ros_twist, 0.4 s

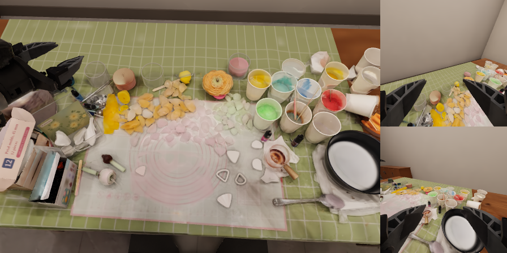R 250 -406 242, 89 36 -28, 38 -93 -1, 79. L 497 301 318, 82 -49 -29, -49 -87 6, 79. Camera 119 14 748, 44 1 -90, 3 -100 0

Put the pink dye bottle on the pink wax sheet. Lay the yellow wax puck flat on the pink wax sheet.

right_twist: {linear: {x: 0.000, y: 0.000, z: 0.000}, angular: {x: 0.00, y: 0.00, z: 0.00}}
right_gripper: {position: 0.079}
left_twist: {linear: {x: 0.183, y: -0.094, z: -0.168}, angular: {x: -0.24, y: 0.44, z: 0.55}}
left_gripper: {position: 0.079}
